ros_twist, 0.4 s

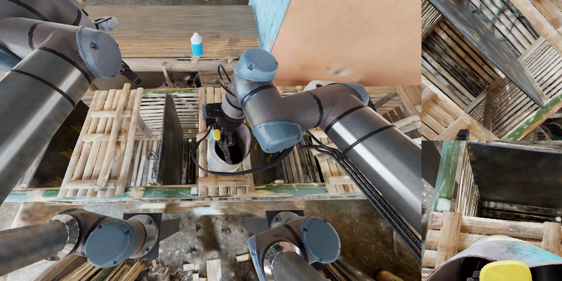R 322 -24 251, -2 17 -99, 99 11 0, 38. L 512 280 353, 22 -22 -95, 71 71 0, 61. Camera 72 19 774, 41 -1 -91, -2 -100 1

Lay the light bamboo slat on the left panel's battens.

right_twist: {linear: {x: 0.000, y: -0.011, z: 0.028}, angular: {x: 0.01, y: 0.00, z: 0.00}}
right_gripper: {position: 0.074}
left_twist: {linear: {x: 0.000, y: 0.000, z: 0.000}, angular: {x: 0.00, y: 0.00, z: 0.00}}
left_gripper: {position: 0.061}
